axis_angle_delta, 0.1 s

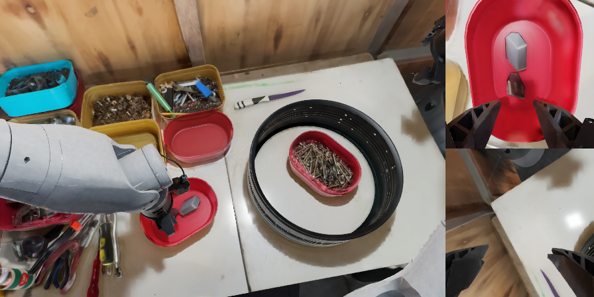R 494 -579 249, 40 -14 -91, -78 47 -42, 79. L 279 65 78, -1 0 -100, -94 -35 1, 40. Camera 105 -49 775, 41 -7 -91, -17 -99 0

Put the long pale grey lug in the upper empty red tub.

right position: 0.0 0.0 0.0; gripper: 7.8
left position: 1.6 1.8 5.4; rotation: -0.05 -0.16 -0.99 1.9; gripper: 3.9
